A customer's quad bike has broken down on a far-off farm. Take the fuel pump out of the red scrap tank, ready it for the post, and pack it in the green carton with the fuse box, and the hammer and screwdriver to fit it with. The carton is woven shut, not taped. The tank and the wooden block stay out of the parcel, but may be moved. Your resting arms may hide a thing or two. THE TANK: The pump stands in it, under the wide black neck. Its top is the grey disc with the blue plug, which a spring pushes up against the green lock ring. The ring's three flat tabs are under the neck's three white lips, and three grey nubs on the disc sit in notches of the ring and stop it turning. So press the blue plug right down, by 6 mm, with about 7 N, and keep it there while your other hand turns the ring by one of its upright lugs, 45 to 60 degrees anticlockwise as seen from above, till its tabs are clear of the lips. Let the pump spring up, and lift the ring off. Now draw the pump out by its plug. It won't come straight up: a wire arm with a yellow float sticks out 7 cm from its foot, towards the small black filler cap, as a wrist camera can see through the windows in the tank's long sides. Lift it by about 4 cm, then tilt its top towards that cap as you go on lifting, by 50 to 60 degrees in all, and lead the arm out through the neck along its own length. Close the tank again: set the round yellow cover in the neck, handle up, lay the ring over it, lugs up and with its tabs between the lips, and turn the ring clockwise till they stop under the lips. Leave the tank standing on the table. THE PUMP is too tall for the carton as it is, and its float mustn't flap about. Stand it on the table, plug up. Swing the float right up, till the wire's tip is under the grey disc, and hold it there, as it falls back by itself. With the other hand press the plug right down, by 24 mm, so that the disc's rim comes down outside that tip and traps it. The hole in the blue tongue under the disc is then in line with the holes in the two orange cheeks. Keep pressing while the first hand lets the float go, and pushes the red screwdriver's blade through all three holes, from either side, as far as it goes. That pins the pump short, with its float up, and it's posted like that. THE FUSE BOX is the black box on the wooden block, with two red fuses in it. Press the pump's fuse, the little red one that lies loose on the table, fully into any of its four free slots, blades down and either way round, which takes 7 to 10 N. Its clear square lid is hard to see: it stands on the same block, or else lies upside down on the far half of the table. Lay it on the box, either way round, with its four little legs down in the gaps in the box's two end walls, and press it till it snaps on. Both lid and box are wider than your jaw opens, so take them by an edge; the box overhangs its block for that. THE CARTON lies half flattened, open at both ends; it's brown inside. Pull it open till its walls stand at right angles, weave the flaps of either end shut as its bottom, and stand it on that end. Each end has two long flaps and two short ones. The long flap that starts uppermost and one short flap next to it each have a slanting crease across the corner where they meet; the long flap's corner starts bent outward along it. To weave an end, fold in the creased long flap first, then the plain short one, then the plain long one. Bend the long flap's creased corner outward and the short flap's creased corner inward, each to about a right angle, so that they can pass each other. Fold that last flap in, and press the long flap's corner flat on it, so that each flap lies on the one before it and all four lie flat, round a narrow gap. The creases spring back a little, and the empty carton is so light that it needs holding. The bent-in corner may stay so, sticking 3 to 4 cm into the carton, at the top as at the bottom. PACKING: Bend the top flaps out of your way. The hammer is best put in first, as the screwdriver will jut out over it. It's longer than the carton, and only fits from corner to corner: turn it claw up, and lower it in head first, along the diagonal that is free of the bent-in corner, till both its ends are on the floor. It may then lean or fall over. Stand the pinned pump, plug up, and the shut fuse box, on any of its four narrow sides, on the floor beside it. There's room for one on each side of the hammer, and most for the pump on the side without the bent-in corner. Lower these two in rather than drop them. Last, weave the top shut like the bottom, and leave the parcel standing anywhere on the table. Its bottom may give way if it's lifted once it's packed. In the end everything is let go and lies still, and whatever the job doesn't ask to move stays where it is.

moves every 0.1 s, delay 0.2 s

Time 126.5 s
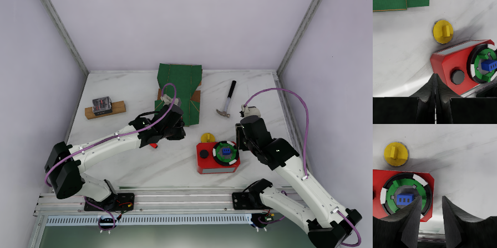C559 R555695349495568574600498509031 L498698357545568558589460479000

R502513487509509502500 L590481478502503475500
R509508496506511500500 L590478479501503474500
R514504503503512499500 L567473490502501478500
R514505504502509497500 L545469499503499482500
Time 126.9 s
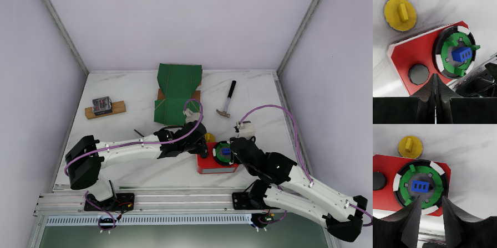C559 R549700340487559580599502514031 L524705344558564550581448473000

R511506502500506496500 L527466506504498486500
R510506501500505496500 L520465508505498488500
R510506501500505496500 L518468507505498490500
R510506501500504496500 L516470506505499491500
